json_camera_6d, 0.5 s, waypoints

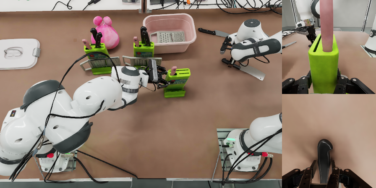R 614 -207 1139, 19 41 89, 48 -83 28, 36. L 174 -91 978, 94 2 34, 9 95 -30, 49. Camera 1035, -1 -32 -95
{"right": {"position": [0.614, -0.207, 1.139], "rotation": [-0.855, -0.378, 0.356, 0.484, -0.829, 0.282], "gripper": 0.036}, "left": {"position": [0.174, -0.091, 0.978], "rotation": [0.332, -0.316, -0.889, 0.086, 0.949, -0.305], "gripper": 0.049}}

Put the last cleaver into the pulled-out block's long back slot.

{"right": {"position": [0.613, -0.210, 1.131], "rotation": [-0.855, -0.378, 0.356, 0.484, -0.829, 0.282], "gripper": 0.000}, "left": {"position": [0.176, -0.088, 0.978], "rotation": [0.332, -0.325, -0.886, 0.082, 0.945, -0.316], "gripper": 0.009}}
